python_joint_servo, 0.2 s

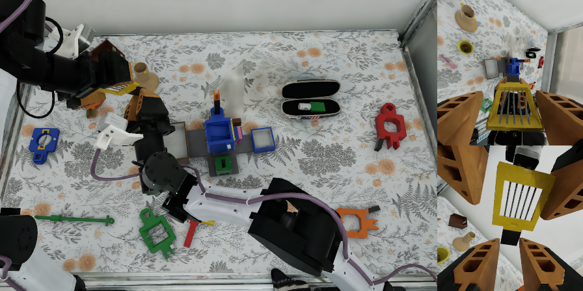R joints 62 131 87 64 49 -67, 385 154 255, 96 19 21, -4 -65 76, 28. L joints -3 105 120 -85 33 -15, 380 197 298, 27 -57 -78, 3 -80 60, 78. Camera 5 -2 845, 42 0 -91, -1 -100 -1
right.servo_j([1.089, 2.292, 1.523, 1.109, 0.861, -1.165])
right.gripper.move(0.028)
left.servo_j([-0.055, 1.827, 2.089, -1.477, 0.570, -0.267])
left.gripper.move(0.078)

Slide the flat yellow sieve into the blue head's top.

right.gripper.move(0.014)
left.servo_j([-0.067, 1.807, 2.080, -1.458, 0.569, -0.295])
